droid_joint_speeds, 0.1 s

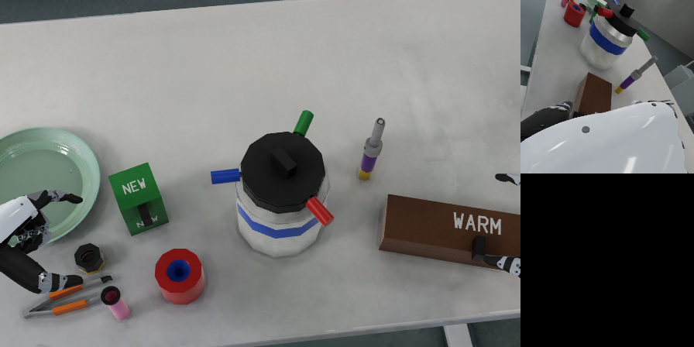R joints -5 -38 62 84 -104 -31 18, 392 -265 124, 42 80 -42, 83 -15 54, 95, tips -28 93 193, -25 203 201, -38 125 157, -59 130 148, -79 136 140. L joints -50 61 3 -83 50 8 -21, 400 263 142, -2 -84 -54, 100 1 -5, 93, tips 8 87 193, 4 212 193, 23 127 151, 45 133 145, 66 138 140. Camera 82 64 888, 47 -4 -88, -8 -100 0

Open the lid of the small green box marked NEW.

[0.00, 0.00, 0.00, 0.00, 0.00, 0.00, 0.00, 0.00, 0.000, 0.000, 0.000, 0.000, 0.000, 0.000, 0.000, 0.000, 0.000, 0.000, 0.000, 0.000, 0.000, 0.000, 0.000, 0.09, -0.22, -0.07, 0.14, 0.05, 0.13, 0.02, 0.00, 0.000, 0.000, 0.000, 0.000, 0.000, 0.000, 0.000, 0.000, 0.000, 0.000, 0.000, 0.000, 0.000, 0.000, 0.000]
